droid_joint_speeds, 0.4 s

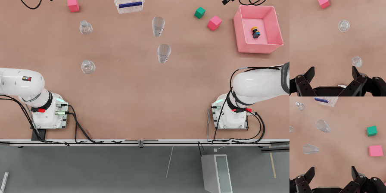R joints 4 -16 -7 -131 26 112 -50, 461 -449 342, 2 43 -90, 61 -72 -33, 89. L joints -5 -21 -5 -126 0 102 3, 426 464 383, -3 4 -100, -21 -98 -3, 89. Camera -296 -15 1035, 33 -1 -94, 0 -100 1

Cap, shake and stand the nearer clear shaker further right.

[0.18, 0.12, -0.12, -0.22, 0.42, 0.09, -0.81, 0.00, -0.10, -0.14, -0.05, -0.36, -0.04, 0.24, 0.06, 0.00]
